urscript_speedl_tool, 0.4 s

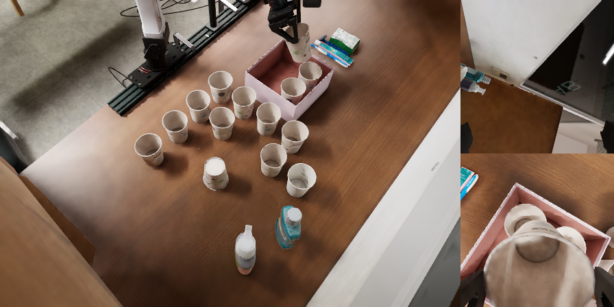R 170 638 689, 50 84 -20, -21 -11 -97, 71. L 421 589 825, 9 2 -100, 46 -89 3, 91. Camera 871, 0 89 46, 100 0 0

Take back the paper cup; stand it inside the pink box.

speedl(in_tool([-0.007, -0.030, 0.008, 0.09, -0.29, -0.10]), a=5) # right
rq_move(82) # right
speedl(in_tool([0.074, 0.056, -0.048, -0.10, 0.20, 0.00]), a=5) # left
rq_move(10) # left
